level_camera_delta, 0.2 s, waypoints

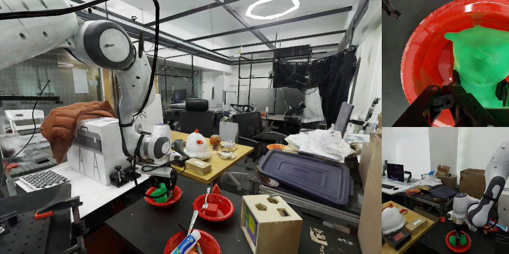R -134 488 748, 0 100 0, -96 0 27, 43. Camera 533, 0 20 98, 100 1 0

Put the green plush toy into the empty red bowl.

R500499501500500500516
